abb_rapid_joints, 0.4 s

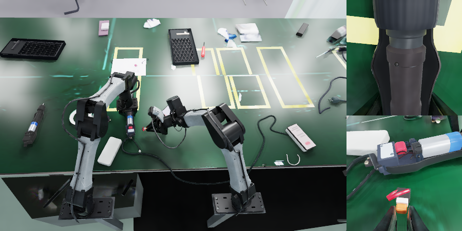R joints 33 127 74 6 -52 -26, 347 70 42, -6 89 -45, 98 -3 -20, 13. L joints -17 141 123 -75 1 -24, 444 173 24, -5 -1 -100, 13 -99 0, 43. Camera -170 -12 903, 57 -4 -82, -4 -100 2
T_ROB_R: MoveAbsJ [32.6,126.5,74.1,6.0,-51.6,-26.4], vmax, fine, tool0;
T_ROB_R: g_MoveTo 12.8;
T_ROB_L: MoveAbsJ [-16.7,141.0,122.9,-74.9,1.2,-24.0], vmax, fine, tool0;
T_ROB_L: g_MoveTo 42.9;

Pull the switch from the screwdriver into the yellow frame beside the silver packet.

T_ROB_R: MoveAbsJ [32.0,123.8,72.9,5.0,-53.8,-27.4], vmax, fine, tool0;
T_ROB_R: g_MoveTo 0.0;
T_ROB_L: MoveAbsJ [-16.7,141.3,123.1,-75.2,1.4,-23.9], vmax, fine, tool0;
T_ROB_L: g_MoveTo 61.5;
